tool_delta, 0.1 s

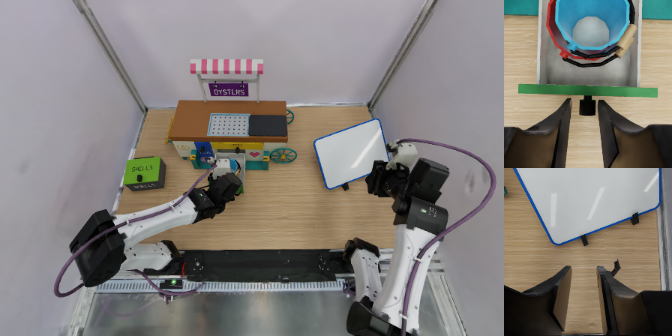R 361 629 326, 0 57 82, 100 -1 0, 31. L -118 776 369, 1 63 77, 100 0 -1, 28. Camera 863, -2 86 51, 100 2 0

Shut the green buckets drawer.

R500500500500500500501 L524505535497499502500
